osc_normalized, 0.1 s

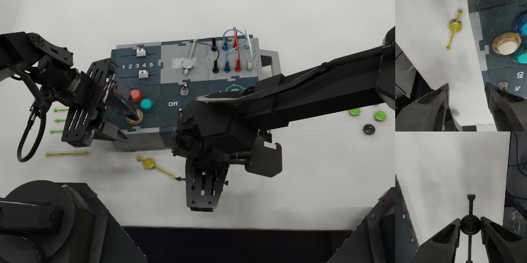R 97 45 91, -2 -2 -100, -100 6 2, 20. L 177 183 141, -8 -44 -89, 98 -19 0, 39. Camera -105 6 706, 44 9 -90, 3 -100 -8

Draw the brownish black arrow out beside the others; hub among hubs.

[0.020, -0.025, 0.026, -0.022, 0.006, -0.043, 0.51, -0.048, -0.087, -0.010, -0.010, 0.001, -0.009, -0.18]
